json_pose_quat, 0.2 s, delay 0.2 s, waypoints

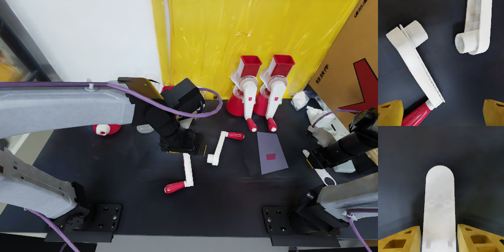R 184 -437 13, 13 5 -99, 33 -95 0, 27. L 165 13 113, 7 -35 -94, -28 -91 32, 62. Camera -82 9 553, 61 1 -79, 1 -100 0
{"right": {"position": [0.184, -0.437, 0.013], "rotation": [0.013, -0.984, -0.165, -0.071], "gripper": 0.027}, "left": {"position": [0.165, 0.013, 0.113], "rotation": [0.171, 0.975, -0.132, 0.057], "gripper": 0.062}}

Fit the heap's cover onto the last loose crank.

{"right": {"position": [0.181, -0.405, 0.068], "rotation": [0.016, -0.982, -0.171, -0.077], "gripper": 0.021}, "left": {"position": [0.169, 0.001, 0.138], "rotation": [0.273, 0.919, -0.246, 0.143]}}
